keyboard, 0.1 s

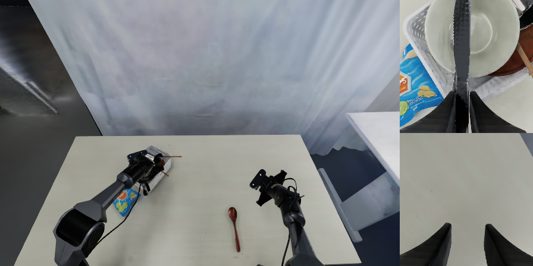R 303 779 400, 3 78 62, 61 -51 61, 30. L -223 814 443, -23 93 30, 90 8 44, 11. Camera 955, 2 75 66, 100 -3 0

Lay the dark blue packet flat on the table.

L> r1 x11
